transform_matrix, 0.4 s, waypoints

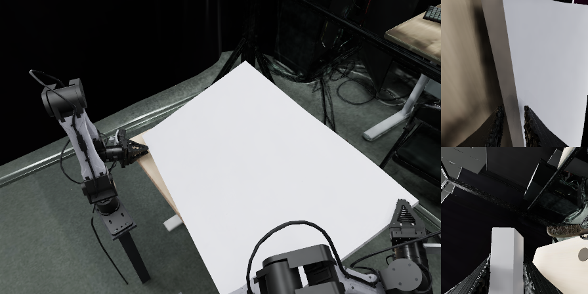R 516 -362 305, 71 68 15, 38 -19 -91, 23. L 210 381 37, 93 -21 -30, 29 -6 96, 21. Camera -49 -412 953, 40 52 -75, 79 -61 0
right matrix: 0.593 0.375 0.713 0.516 -0.705 -0.186 0.684 -0.362 0.389 -0.908 0.155 0.305; gripper: 0.023
left matrix: 0.217 0.289 0.932 0.210 0.976 -0.065 -0.207 0.381 0.001 0.955 -0.297 0.037; gripper: 0.021

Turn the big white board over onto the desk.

right matrix: 0.561 0.381 0.735 0.521 -0.731 -0.191 0.656 -0.369 0.390 -0.905 0.171 0.302; gripper: 0.000
left matrix: 0.216 0.295 0.931 0.216 0.976 -0.063 -0.207 0.382 -0.002 0.953 -0.301 0.036; gripper: 0.020
